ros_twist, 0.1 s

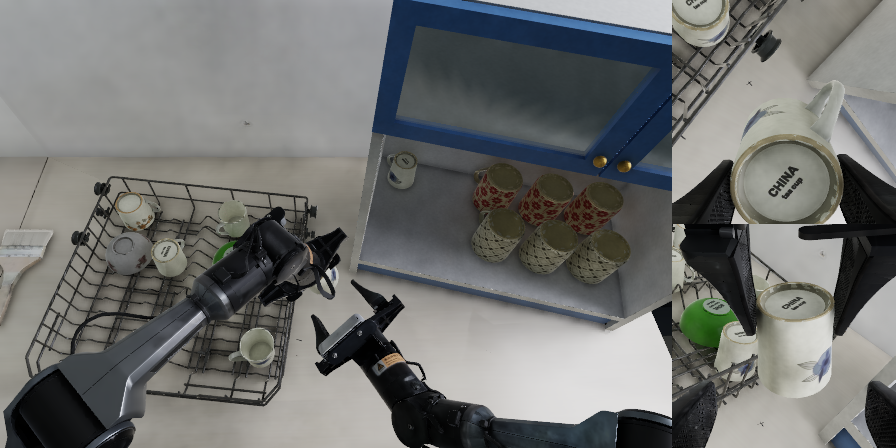R 265 -50 192, 85 43 -31, 53 -78 35, 81. L 320 -12 206, 29 -23 -93, 52 -78 35, 54. Camera 11 -2 871, 52 -7 -85, -6 -100 4

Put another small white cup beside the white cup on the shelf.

right_twist: {linear: {x: 0.115, y: 0.045, z: -0.037}, angular: {x: -0.04, y: -0.08, z: 0.00}}
right_gripper: {position: 0.082}
left_twist: {linear: {x: 0.000, y: 0.000, z: 0.000}, angular: {x: 0.00, y: 0.00, z: 0.00}}
left_gripper: {position: 0.041}
